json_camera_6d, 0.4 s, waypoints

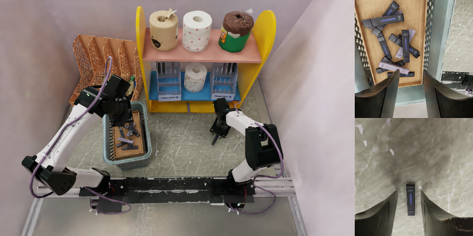R 217 89 1039, 11 28 95, 87 44 -23, 34. L -208 17 797, 6 13 99, 97 -22 -3, 36. Camera 951, 3 -51 -86
{"right": {"position": [0.217, 0.089, 1.039], "rotation": [0.487, -0.852, 0.190, 0.866, 0.444, -0.231], "gripper": 0.034}, "left": {"position": [-0.208, 0.017, 0.797], "rotation": [-0.218, -0.965, 0.143, 0.974, -0.224, -0.032], "gripper": 0.036}}

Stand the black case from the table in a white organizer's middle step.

{"right": {"position": [0.217, 0.092, 1.040], "rotation": [0.486, -0.851, 0.199, 0.866, 0.437, -0.244], "gripper": 0.035}, "left": {"position": [-0.208, 0.018, 0.797], "rotation": [-0.218, -0.965, 0.143, 0.974, -0.224, -0.032], "gripper": 0.035}}
